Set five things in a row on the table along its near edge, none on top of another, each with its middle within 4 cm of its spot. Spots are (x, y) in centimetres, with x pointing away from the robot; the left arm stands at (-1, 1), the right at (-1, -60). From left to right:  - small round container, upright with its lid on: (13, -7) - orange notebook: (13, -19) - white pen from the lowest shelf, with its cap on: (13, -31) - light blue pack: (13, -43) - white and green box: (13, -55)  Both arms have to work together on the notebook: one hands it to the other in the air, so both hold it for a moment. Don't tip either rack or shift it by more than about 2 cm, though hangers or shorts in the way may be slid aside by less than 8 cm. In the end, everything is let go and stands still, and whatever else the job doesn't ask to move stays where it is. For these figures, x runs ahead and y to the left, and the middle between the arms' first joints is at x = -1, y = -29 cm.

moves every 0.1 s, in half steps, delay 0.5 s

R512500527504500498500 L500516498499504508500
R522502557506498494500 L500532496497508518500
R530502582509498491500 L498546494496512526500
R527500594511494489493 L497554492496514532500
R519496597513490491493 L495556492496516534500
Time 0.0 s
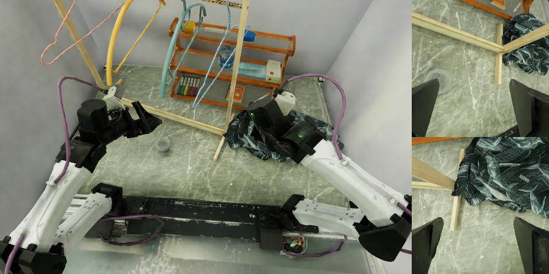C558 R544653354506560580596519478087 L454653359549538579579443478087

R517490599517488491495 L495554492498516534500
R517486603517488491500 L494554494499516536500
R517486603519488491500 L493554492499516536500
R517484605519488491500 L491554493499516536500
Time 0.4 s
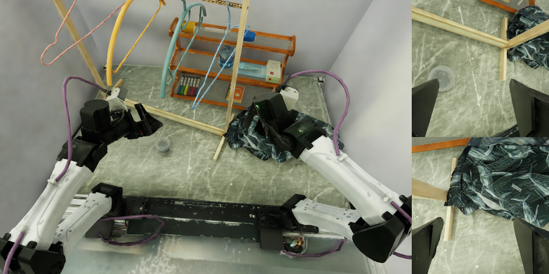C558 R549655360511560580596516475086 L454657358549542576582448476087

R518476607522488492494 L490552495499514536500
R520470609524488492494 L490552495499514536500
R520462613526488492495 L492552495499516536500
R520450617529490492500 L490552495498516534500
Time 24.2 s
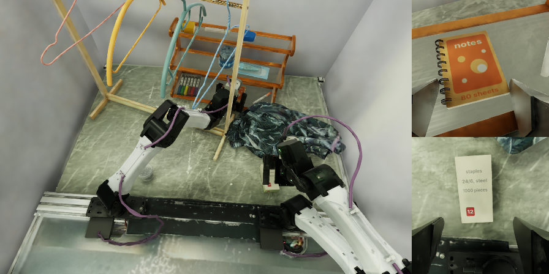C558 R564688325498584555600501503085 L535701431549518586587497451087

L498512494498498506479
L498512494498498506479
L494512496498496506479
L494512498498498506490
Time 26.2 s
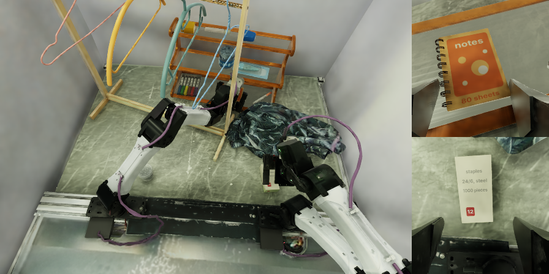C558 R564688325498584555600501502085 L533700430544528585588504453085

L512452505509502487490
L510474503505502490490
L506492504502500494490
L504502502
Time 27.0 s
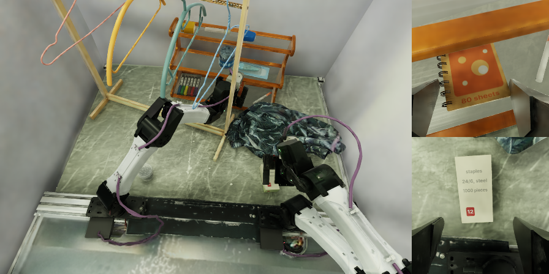C558 R564688325498584555600501502085 L533691430545521587588502453085

L502504502
L502504502
L502504502
L502506500
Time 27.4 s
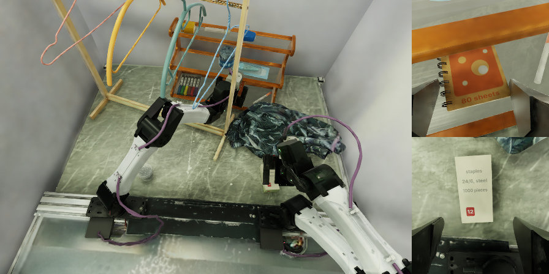C558 R564688325498584555600501502085 L533690430545521587589500454085

L500510500
L500512498
L500512498
R486498505502490502500 L482498479
R473494510504482504500 L463482461
R459492515506472506500 L446468442
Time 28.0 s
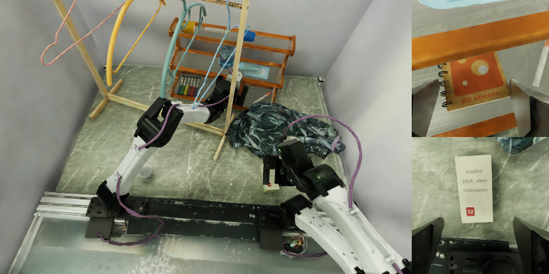C558 R564688325498584555600501502085 L534689430546520587589500454085

R461492517506474506500 L457450453
R457490519508470505500 L459420459509504491490
R453490521509468507500 L455420455511506491490
R444488524511462509500 L435444438506508496490
R453490519509468507500 L451460453506506498490
R451490520509468507500 L447464458506508496490
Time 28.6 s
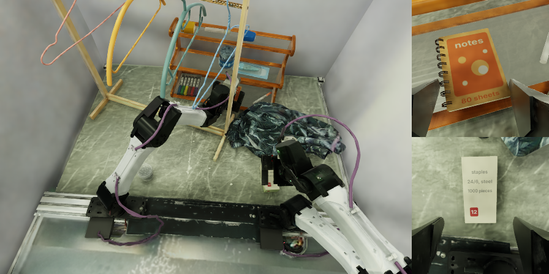C558 R562688325494583555600502508085 L528694425545526586588502453085

R449490520509464507500 L439472458506510498490
R443490522509460507500 L420484444504512500490
R451490518509466507500 L437478460506508500490
R447488518509466507500 L441470460510510497490
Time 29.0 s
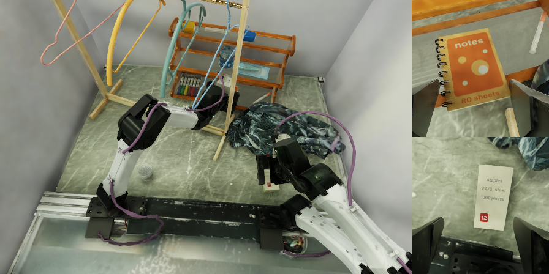C558 R557687327486581557598503519085 L522686416548524585587500451085

R445486520511464509500 L441470456510514497490
R439486522511460511500 L426484439506516502490
R449486520511466509500 L439482458506512502490
R447484518511464511500 L443478458510512499490
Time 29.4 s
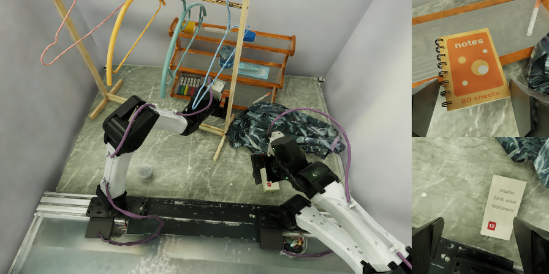C558 R553686329478579557595504531085 L514685409552525582585499447085

R443482518513462511500 L442484450508516499490
R437482520513458511500 L427498433506518504490
R447484518511464509500 L442494452506514504490
R445482518513464511500 L450486449508518501490
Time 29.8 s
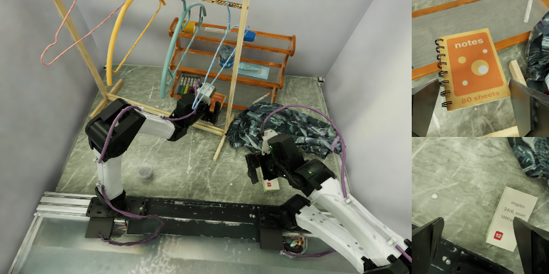C558 R548685331470578555590505542085 L505683401556524579582498443085

R441476518515462513500 L452492439508524501490
R433474521515458513500 L438506420504528504490
R443476518513464511500 L452504439504524504490
R437474518515460513500 L463500434504530502490
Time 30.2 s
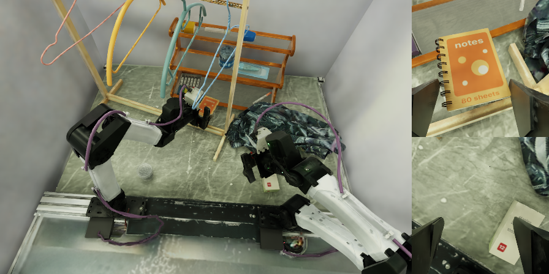C558 R543685333461575553584506554085 L497682394561523576578498438085

R433470521517456515500 L467508424504538504490
R433468521517456515500 L462520416500538506490
R425466523517450517500 L463520408500544506490
R419466524519446519500 L469522400498550506490
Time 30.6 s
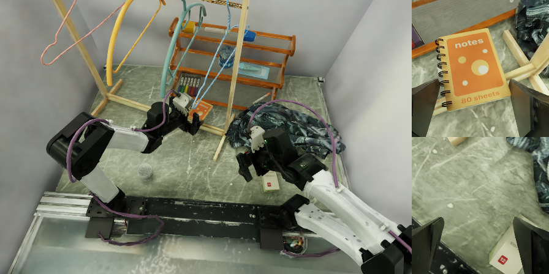C558 R538685335453573549577506564085 L489680386568521571573498431085

R431468519517454517500 L476532412496542506490
R425464521519450519500 L481538407493546509490
R421464522519448519500 L489538405493552511490
R412458524522440523500 L493540402491558513490
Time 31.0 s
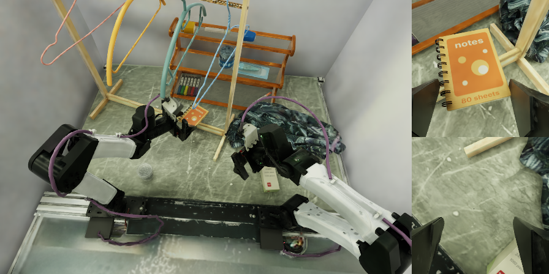C558 R532684337445571544567506574085 L484677378577517562563498422085

R408460525524438522500 L497540400491560513490
R429464515520450521500 L507538403491564513490
R448468506517464517500 L512530411491564513490
R466472498513474515500 L513518423495560510490
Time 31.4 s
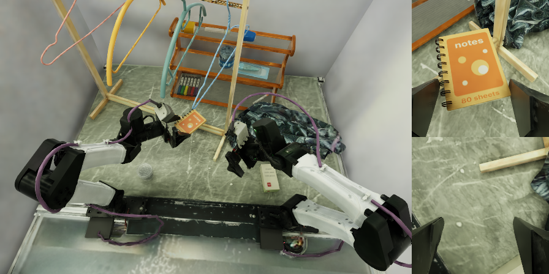C558 R525683339436568535552506585085 L481675368587515547547500412085

R474476496511480513500 L509520427493554509490
R476478496509484511500 L505532429487546509490
R478478498507486510500 L500536438484534507490
R482482497505488510500 L500530442484530507490
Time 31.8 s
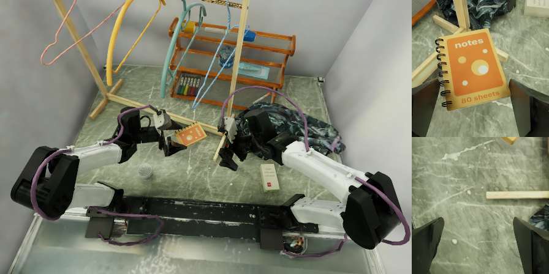C558 R516681343427564524534504594085 L481677357595519523523501403085

R486486497504492506500 L502524446486528505490
R492496497502494504500 L504520450488530505490
L502520450488530503490
L502520446486528503490
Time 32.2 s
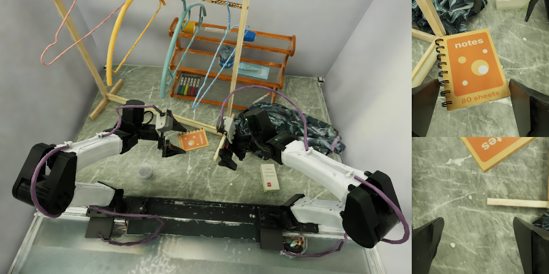C558 R514680343424561522529502596085 L483675352597522503502505400085

R504504500 L500518448484526503490
R504506500 L499514452484520501490
R504506500 L497512460484514499490
R504506500 L495512464484510499490
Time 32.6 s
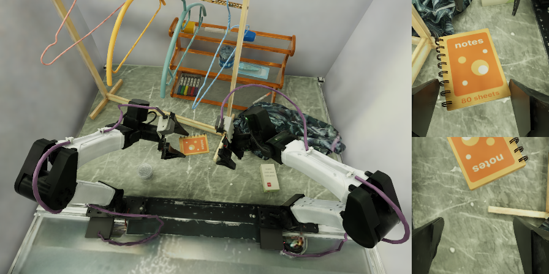C558 R512677343421557520524500597085 L484676349596525493491505400085

R504506500 L496512466486510499490
R504506500 L496510466486510499490
R504506500 L496510470486508499490
R504504500 L496508478488506499490
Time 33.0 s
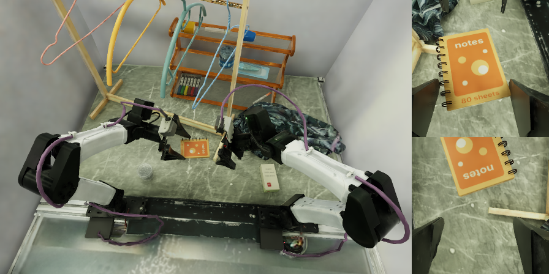C558 R511677343420557519523500597085 L484677347595527485484505401085

R504504500 L497506486492504499490
R502504498 L499504492
R502504498 L498504496
R502504498 L498502500
